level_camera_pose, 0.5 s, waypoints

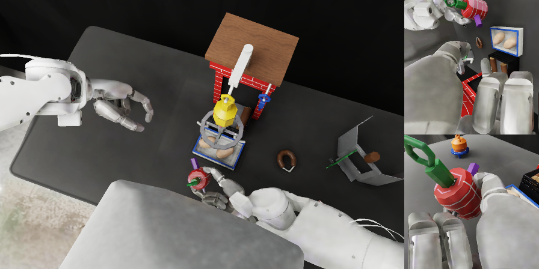R -7 747 127, -74 -5 67, 53 -66 54, 52, tips -52 -68 199, -51 -131 198, -22 -77 96, -3 -81 91, 17 -87 82. L -143 647 245, 57 56 -61, 27 57 78, 28, tips -42 84 194, -40 119 194, -17 82 97, 2 84 90, 22 86 82. Camera 875, 0 95 32, 100 0 0
R498687282426495567553434554052t500500500i500500500m500500500r500500500l500500500 L464662311557556439527557578028t500500500i500500500m500500500r500500500l500500500

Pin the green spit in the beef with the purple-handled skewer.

R503688292456495590581453537008 L453652328578535447517569571031t500501500i500499500
